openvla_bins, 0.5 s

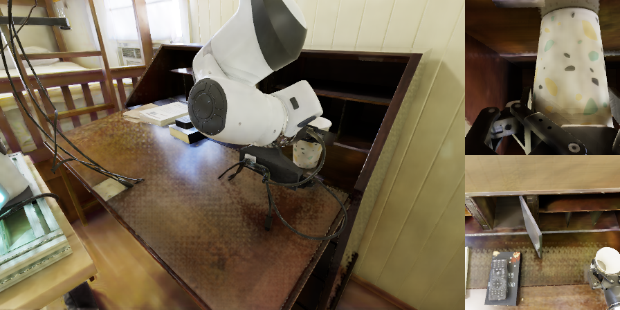R 189 -52 547, 65 3 76, -71 -32 63, 82. Camera 285, -1 -88 -47

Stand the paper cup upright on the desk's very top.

128 81 103 127 128 128 237
